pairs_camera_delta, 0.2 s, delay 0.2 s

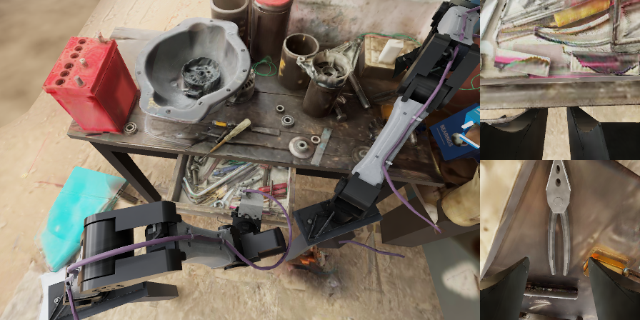R 536 -258 854, 20 34 92, 31 87 -39, 61. L 24 187 774, 13 -33 93, 99 13 -9, 19. Camera 702, 0 -46 -89

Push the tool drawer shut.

R: position x=+0 y=+0 z=+0 grip=-1 | L: position x=+12 y=-86 z=+32 rotation rx=+6.6 ry=-1.4 rz=-0.4 grip=-1
